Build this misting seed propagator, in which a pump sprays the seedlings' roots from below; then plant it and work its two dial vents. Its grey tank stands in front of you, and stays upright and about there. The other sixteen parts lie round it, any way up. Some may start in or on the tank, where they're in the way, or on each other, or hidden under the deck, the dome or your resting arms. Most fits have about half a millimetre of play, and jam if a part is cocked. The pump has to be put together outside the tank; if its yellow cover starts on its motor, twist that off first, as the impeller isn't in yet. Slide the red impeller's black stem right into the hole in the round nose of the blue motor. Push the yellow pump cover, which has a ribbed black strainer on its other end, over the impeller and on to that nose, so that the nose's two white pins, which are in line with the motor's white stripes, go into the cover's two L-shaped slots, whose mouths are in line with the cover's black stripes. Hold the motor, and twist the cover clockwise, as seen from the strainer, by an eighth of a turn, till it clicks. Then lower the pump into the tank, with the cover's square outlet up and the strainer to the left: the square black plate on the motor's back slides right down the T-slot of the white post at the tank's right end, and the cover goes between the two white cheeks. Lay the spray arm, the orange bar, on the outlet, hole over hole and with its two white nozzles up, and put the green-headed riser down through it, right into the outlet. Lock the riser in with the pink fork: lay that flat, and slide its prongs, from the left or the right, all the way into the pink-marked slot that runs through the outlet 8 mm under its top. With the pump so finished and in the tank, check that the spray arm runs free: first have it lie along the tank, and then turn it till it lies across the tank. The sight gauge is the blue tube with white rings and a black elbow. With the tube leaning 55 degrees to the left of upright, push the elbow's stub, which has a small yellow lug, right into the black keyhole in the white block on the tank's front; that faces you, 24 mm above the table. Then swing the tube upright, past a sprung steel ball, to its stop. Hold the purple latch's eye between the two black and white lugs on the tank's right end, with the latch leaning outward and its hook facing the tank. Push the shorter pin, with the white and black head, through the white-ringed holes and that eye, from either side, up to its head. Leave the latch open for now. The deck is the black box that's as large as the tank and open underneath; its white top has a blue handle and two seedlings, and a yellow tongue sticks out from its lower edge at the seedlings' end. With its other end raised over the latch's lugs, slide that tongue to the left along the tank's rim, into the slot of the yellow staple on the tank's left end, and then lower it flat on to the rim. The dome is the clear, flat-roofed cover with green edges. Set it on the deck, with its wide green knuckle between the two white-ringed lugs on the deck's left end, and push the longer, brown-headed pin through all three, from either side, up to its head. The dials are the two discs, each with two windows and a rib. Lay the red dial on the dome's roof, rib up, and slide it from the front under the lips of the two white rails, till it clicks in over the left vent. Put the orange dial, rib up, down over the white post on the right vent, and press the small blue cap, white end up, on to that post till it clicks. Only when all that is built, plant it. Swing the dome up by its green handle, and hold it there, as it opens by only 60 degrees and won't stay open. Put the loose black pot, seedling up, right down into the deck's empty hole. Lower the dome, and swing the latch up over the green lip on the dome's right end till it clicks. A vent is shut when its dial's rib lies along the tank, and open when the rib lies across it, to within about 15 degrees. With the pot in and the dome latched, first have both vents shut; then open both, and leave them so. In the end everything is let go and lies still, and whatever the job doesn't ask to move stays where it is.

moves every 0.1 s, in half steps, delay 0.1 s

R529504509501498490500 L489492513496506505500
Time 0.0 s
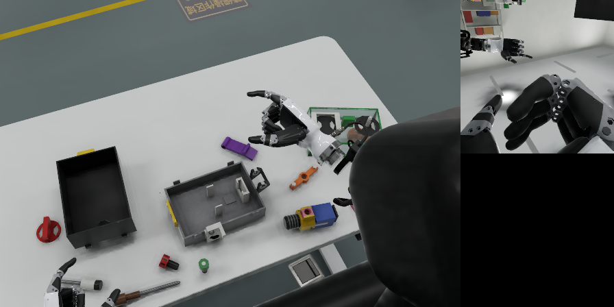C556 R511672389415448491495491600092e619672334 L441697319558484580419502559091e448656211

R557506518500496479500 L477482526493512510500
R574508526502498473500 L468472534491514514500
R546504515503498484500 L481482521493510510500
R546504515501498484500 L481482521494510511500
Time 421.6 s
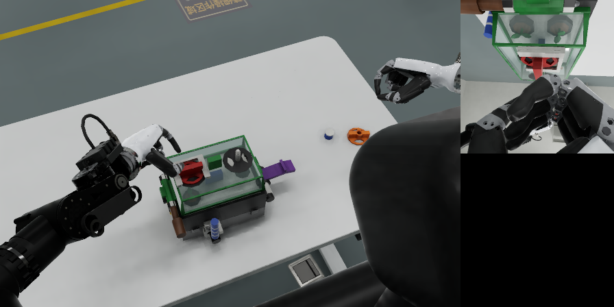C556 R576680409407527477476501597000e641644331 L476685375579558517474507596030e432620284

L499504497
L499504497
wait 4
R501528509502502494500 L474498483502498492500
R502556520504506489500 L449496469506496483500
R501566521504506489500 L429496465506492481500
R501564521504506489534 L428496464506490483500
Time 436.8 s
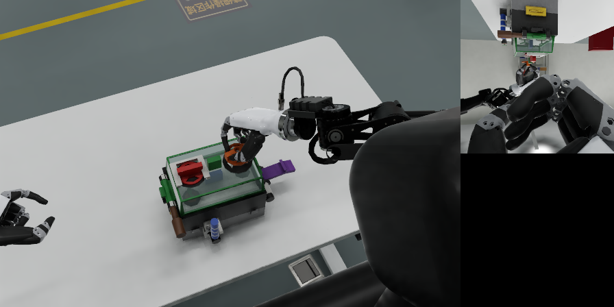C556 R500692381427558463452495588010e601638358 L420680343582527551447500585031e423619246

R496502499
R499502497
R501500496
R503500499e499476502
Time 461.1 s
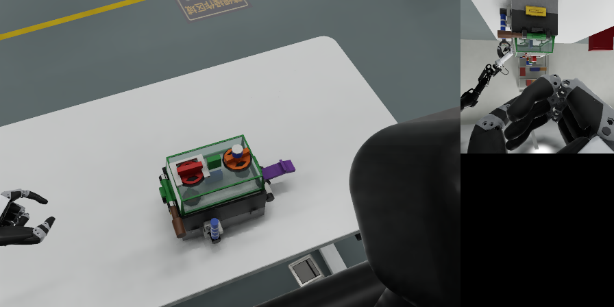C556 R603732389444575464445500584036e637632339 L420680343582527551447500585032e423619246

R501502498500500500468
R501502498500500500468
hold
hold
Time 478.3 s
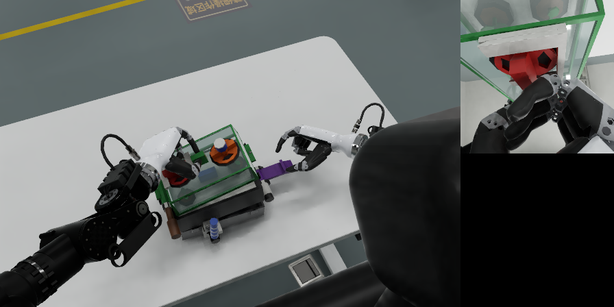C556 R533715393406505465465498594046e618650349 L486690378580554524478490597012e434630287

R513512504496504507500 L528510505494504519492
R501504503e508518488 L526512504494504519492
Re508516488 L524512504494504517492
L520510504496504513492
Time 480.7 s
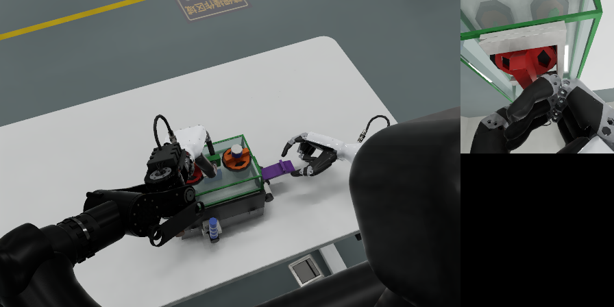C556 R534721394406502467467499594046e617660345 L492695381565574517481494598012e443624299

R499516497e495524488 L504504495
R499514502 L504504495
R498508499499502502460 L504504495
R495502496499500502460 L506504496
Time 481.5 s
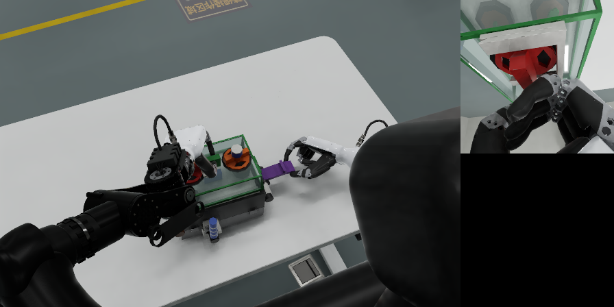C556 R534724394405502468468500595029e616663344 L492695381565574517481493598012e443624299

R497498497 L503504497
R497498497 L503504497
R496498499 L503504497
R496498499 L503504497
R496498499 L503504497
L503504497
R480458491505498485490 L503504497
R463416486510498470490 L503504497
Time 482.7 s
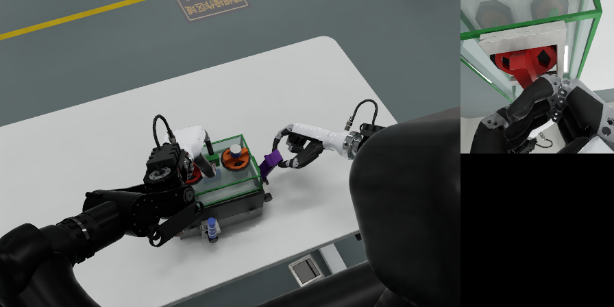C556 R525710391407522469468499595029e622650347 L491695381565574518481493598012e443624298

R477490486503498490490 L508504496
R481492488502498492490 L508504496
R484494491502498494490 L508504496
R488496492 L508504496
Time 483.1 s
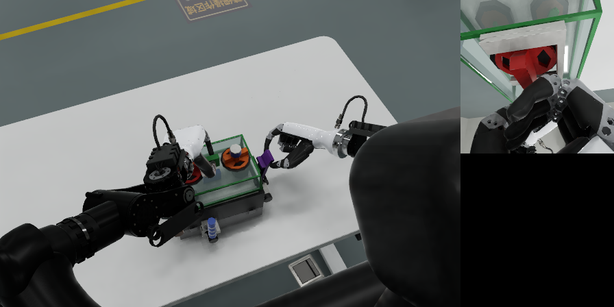C556 R521708390409528469468499595029e620648349 L491695381565574518481493598012e443624298

R488496492501498496490 L508504496
R485496493 L508504496
R483496493501498496490 L508504496
R487498494 L508504496
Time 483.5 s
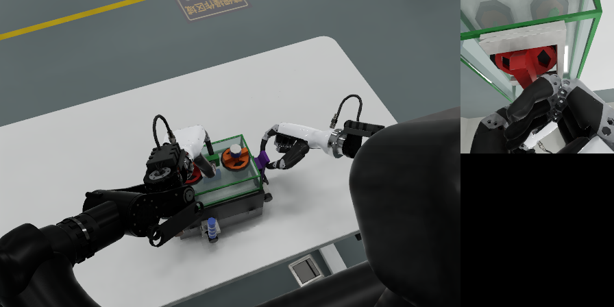C556 R519708389410530469467500595029e619648350 L491695381565574518481493598012e443624298

R493498496 L508504496
R495498496 L508504496
R495498496 L508504496
R495500496 L508504496
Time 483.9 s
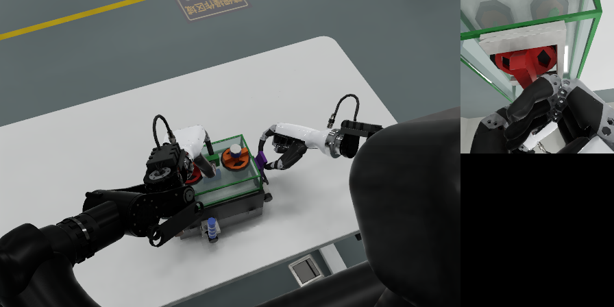C556 R518708389410531469467500595029e618647350 L491695381565574518481493598012e443624298

R495500496 L508504496
R495498496 L508504496
R495498496 L508504496
R495498496 L508504496
R495498496 L508504496
R495498496 L508504496
R498498499500500500529 L503502497498502499528
R504498501500500500529 L498498499500500500528
R504500501500500500522 L498498499500500500518
R506502506500502500506 L501494503501500498505
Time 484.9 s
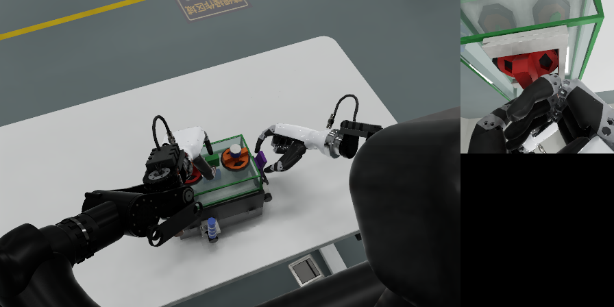C556 R518708388410531469467500594048e619647350 L491696380564574517481494598030e443623298

R504462506 L504456501
R504422506 L504416501
R501436509 L502430507
R504478508 L500470506
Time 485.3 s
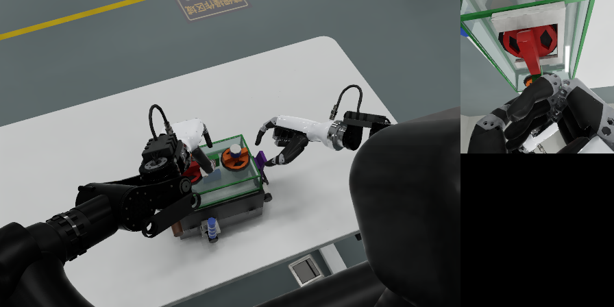C556 R518698388410530469467499594049e620643350 L490686380565574517481494598031e442619297

R505502504 L504494501
R505502504 L506494502
R504502506 L506496502
R504502506 L506496502
R505502504 L504496501
R503500503 L504496501
hold
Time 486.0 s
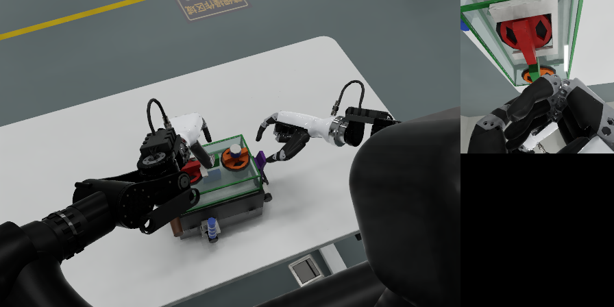C556 R519698389410531469468500595049e621642350 L491685381565574517481494598031e442618296

hold
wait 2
R526492510 L493502496504492493500
R555482520 L483506493507484485500
R565478527500504500500 L474512490506480483500
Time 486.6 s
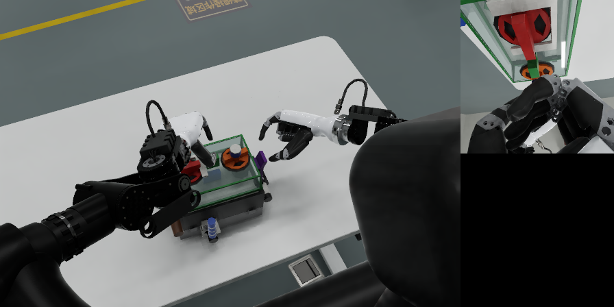C556 R523696390410531469467500594049e624640349 L490685380568570523476492597031e440619295

R565480525 L472512489506480483489
R566480523499504502500 L474512490506480483489e486508485
R565480525 L474514490503480484495e489506488
R565480525 L478506491506482483500
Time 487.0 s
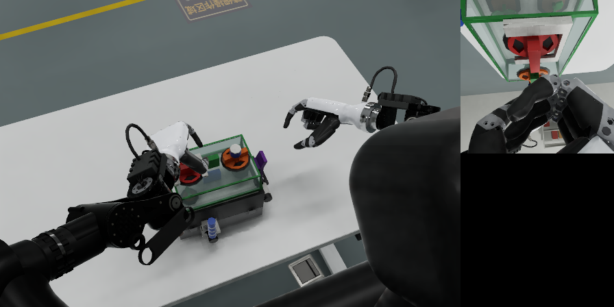C556 R536692395409530471469500595049e631635344 L486687379572560535462491592025e437623292

R565478525500504500500 L476508490506480481500
R565480525 L473514487506480483500
R564480523501504503500 L475514488505482485500
R567480526 L475514488506480483500
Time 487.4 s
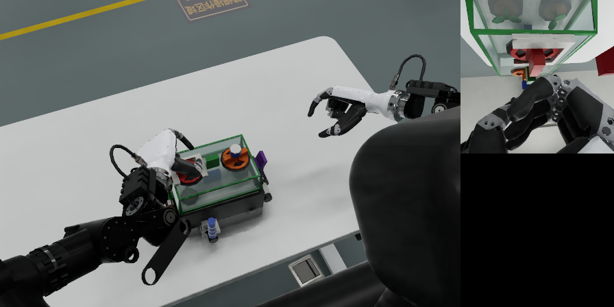C556 R549688399408529472471500596049e636631340 L482687378573549548449492586025e435626289

R565482525500504500500 L476512490506480483500
R565480525 L486512491501490490500
R564478523500504500500 L494508494
R560480523 L497502497e495516490
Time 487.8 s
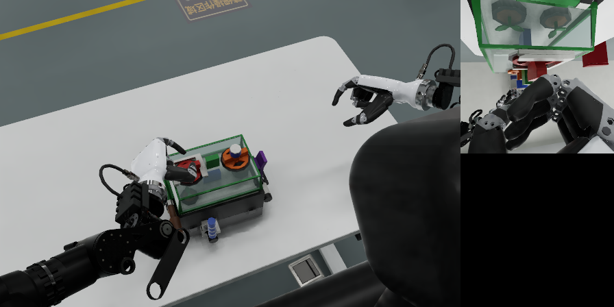C556 R562684404408528474473500596049e639628336 L479688376573542555442494581025e433630286

R537486514 L496502499e495518490
R530490512500502500500 L494512494
R530490512 L495508496
R531490514502502501500 L497498501
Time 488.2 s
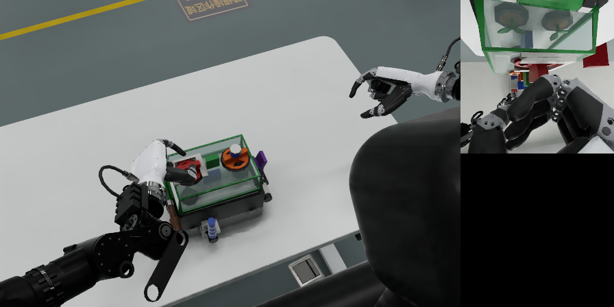C556 R569682406407528475474501597049e640627335 L479689376573542555442494581025e433632286

R524490510
R519494506
R515496505500502500500
R513496504 Le498516493
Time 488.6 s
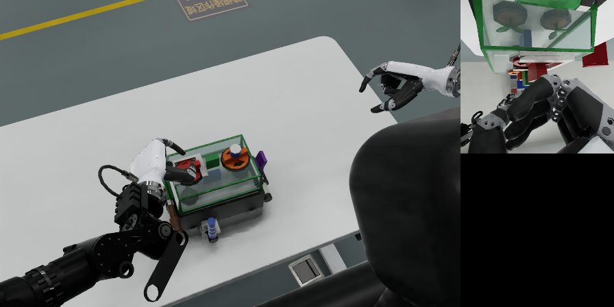C556 R573680408407528476475500597049e641626334 L479689376573542555442494581025e433632285

R511496504 Le497516491
R511496504 L497508497
R511496504
R511496504 L501494503
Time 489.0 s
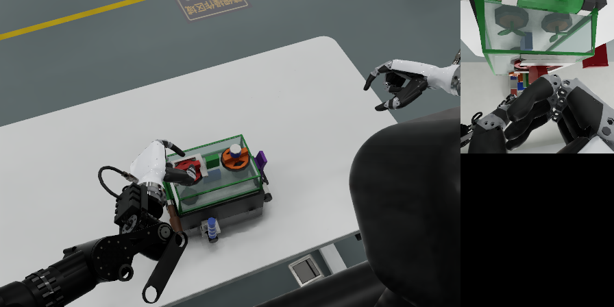C556 R575680409407528477476500597049e641626334 L479689376572542555442495581025e433634284

R506496502 L501496503
hold
hold
hold
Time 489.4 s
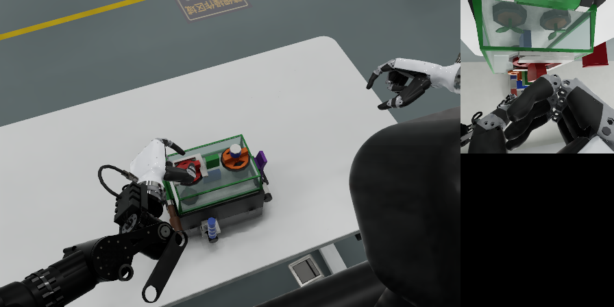C556 R576679409407528477476500597049e641626334 L479689376572542555442494581025e433634284

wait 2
L500512500
L500522500
L503526499
L503520499
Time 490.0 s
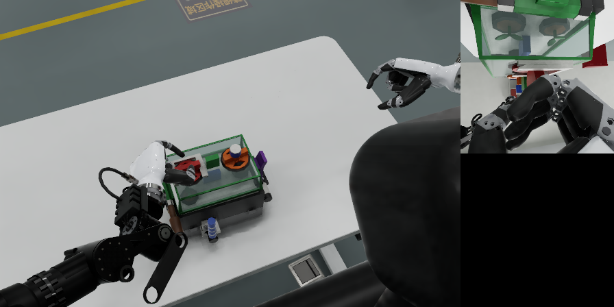C556 R576679409407528477476500597049e641626334 L478691376572542555442494581025e433636284

L503516499
L503510499e501522492
L503510499e501524492
L501518496
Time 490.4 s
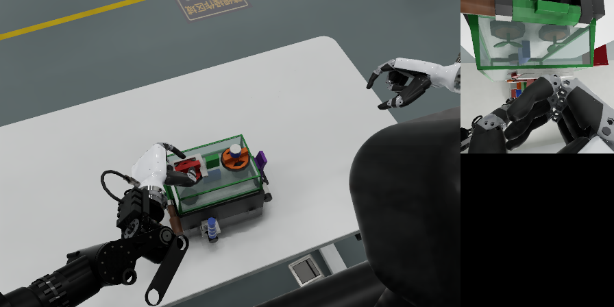C556 R576679409407528477476500597049e641626334 L479693377572542555442493581025e433638284

L501516498
L502510501
L502506501500500500477
L504502501500500500477e502516494
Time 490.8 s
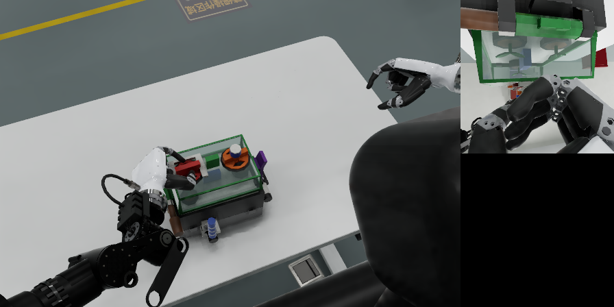C556 R576679409407528477476500597049e641626334 L479696376572542555442494581010e434641283

L504500501500500500494e502514494
L503502499501500498494
L503502499500500500494
hold
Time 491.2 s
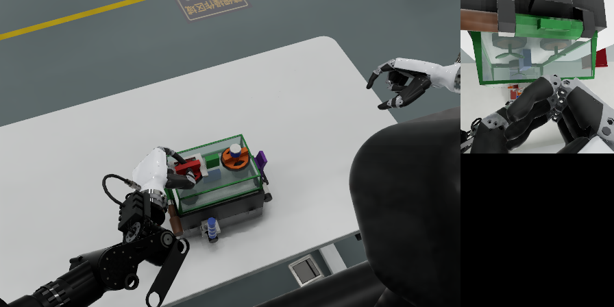C556 R576679409407528477476500597049e641626334 L479696377572542555442494581010e434642283

hold
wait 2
L503500499495514509494
L503500499490526518494
L502500501488530524494
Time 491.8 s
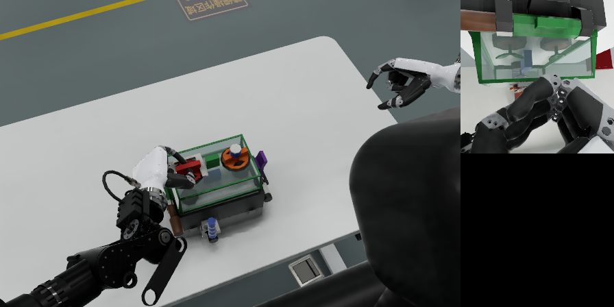C556 R576679409407528477476500597049e641626334 L479696377574548547449493586010e433640283

L502500501488530524494
L503500499490530524494
L503500499492530525494
L503500499494532525494
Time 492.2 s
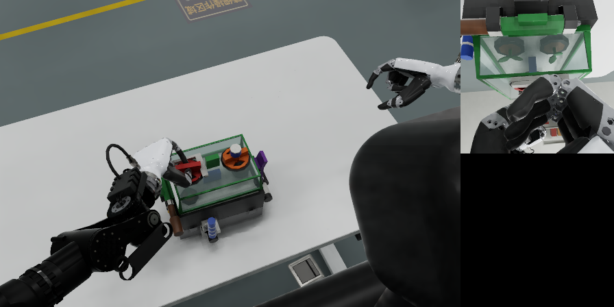C556 R576679409407528477476500597049e641626334 L479696377572564528470493595010e433633286

L503500499494532525494
L503500499496530526494
L503500499498530527494
L503500499500530527494
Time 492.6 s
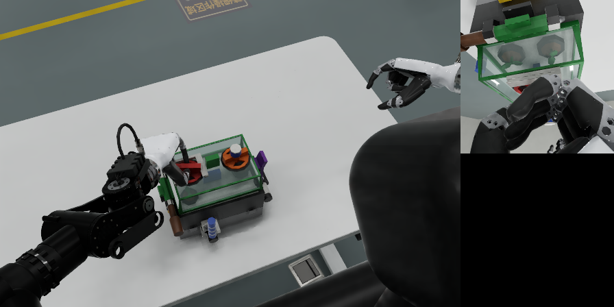C556 R576679409407528477476500597049e641626334 L479696376565575513490492599010e434629288

L502500501500530525494
L502502501500530525494
L503502499502530526494
L503502499504530527494
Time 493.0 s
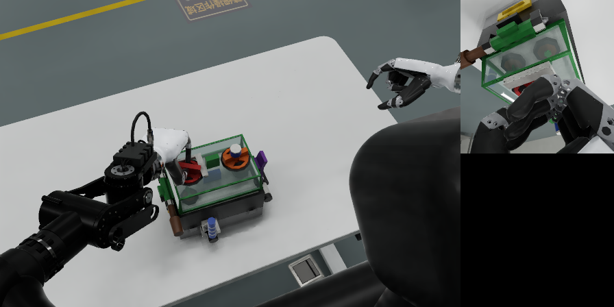C556 R576679409407528477476500597049e641626334 L479696377551586501513491599010e436625291

L503502497505530525494
L503502497505532525494
L503502497507532525494
L503502499508532521494
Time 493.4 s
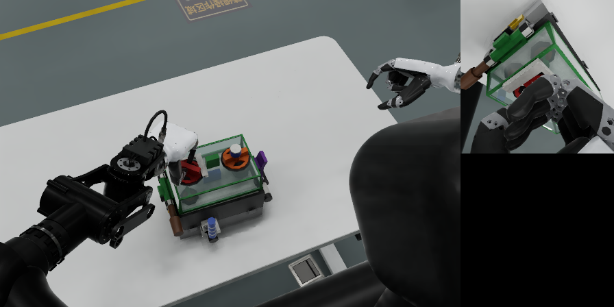C556 R576679409407528477476500597049e641626334 L479696376531595496539491592010e438621293

L503502497509534518494
L501502496510534516494
L501502496510534516494
L501502498508536513494
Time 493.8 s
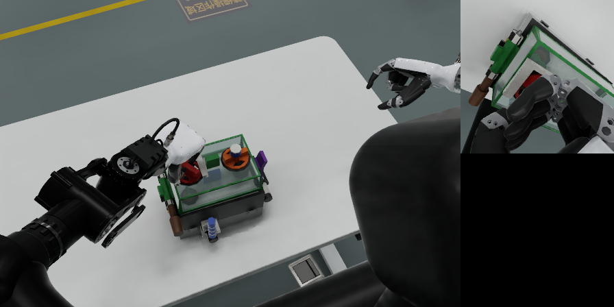C556 R576679409407528477476500597049e641626334 L479696376520598497558491581010e439620294

L501502498507536511494
L498504499509534511494
L498504499513534513494
L499504497515534513494
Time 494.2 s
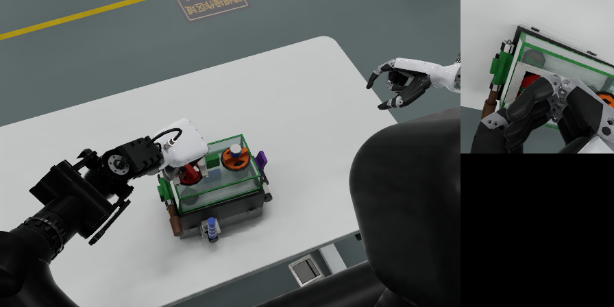C556 R576679409407528477476500597049e641626334 L479696376510600501580491559010e440620294

L499504497517532512494
L499504497519532512494e495516496
L499504497519530512494
L499504497520528509494
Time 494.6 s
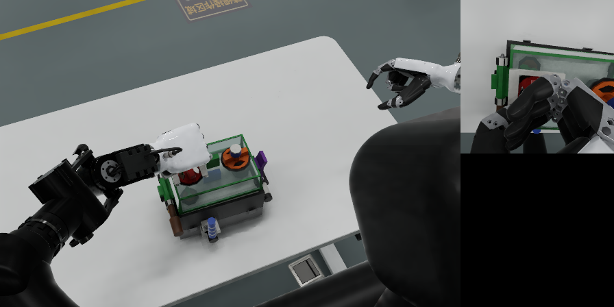C556 R576679409407528477476500597049e641626334 L479696376502599514592492538010e439622294

L499504497522528509494
L499504497513516504494
L499504497e496512494
L499504497
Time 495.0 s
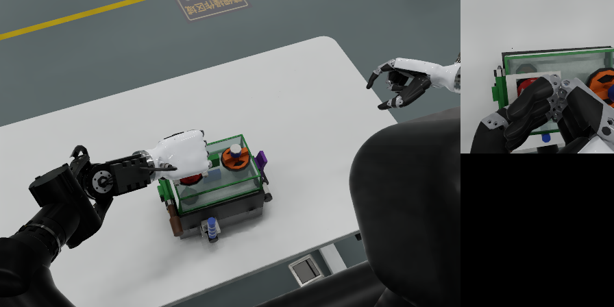C556 R576679409407528477476500597049e641626334 L479696377501597524597493525010e439623294

L497506497
L499504497
L499504497
L499504497
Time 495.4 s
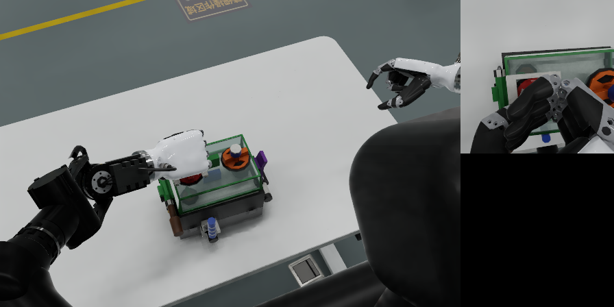C556 R576679409407528477476500597049e641626334 L479696377501597524596492525010e438624293

L499504497
L499500497500500500529
L500496500500500500529
L499496502500500500519
L503492505501500498505
L503450505
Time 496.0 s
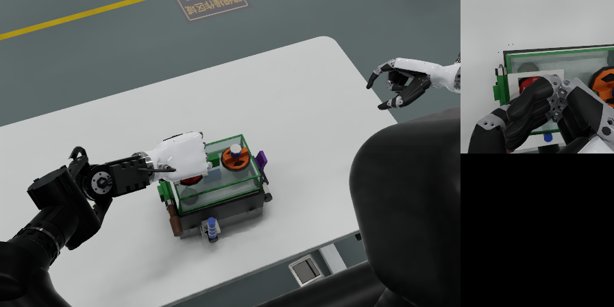C556 R576679409407528477476500597049e641626334 L478697376501597523596493526030e438623293

L504410506
L499426510
L498468508
L501492503
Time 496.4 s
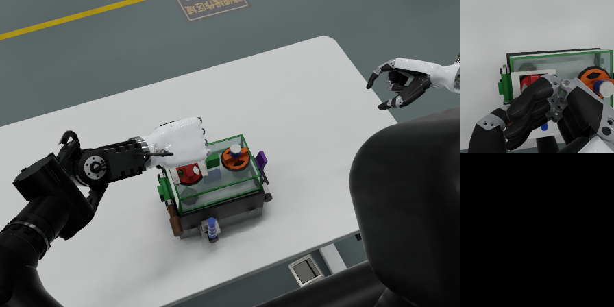C556 R576679409407528477476500597049e641626334 L478686376501597523596492526030e437619292

L501492503
L501492503
L501492503
L503494503
L501496503
hold
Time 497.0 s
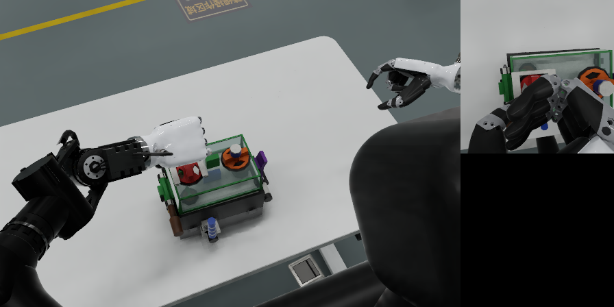C556 R576679409407528477476500597050e641626334 L479686376502597524596492525030e437618291

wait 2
R474506490506500500500 L491498495498494493500
R447512476513500498500 L482496490494488486500
R433518466514498496500 L474502483491484482500
R459512478508498496500 L481504488495490490500
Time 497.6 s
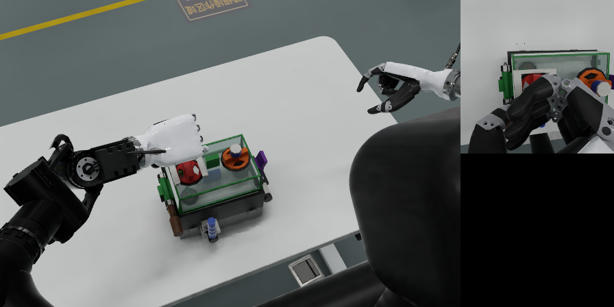C556 R569681406407531479476494597050e642626333 L477684376507597522594486531030e436619290

R459512478509500499460 L481504488494490492500
R445514476514500496460 L482502486492486485500e481518475
R430518463514498496470 L474504483491484482500e478522470
R455512477509498499492 L478512483491488489500
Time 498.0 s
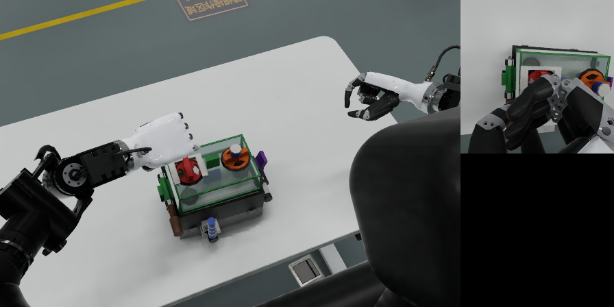C556 R557683401408536482475484596001e641627334 L473684373516597519589478541030e433620285

R455514475507498498500 L480508485493488489500
R447516476514500496500 L482500486492486485500
R429518465515498499500 L474504483490484484500
R455512475507498498500 L483504486493490489500
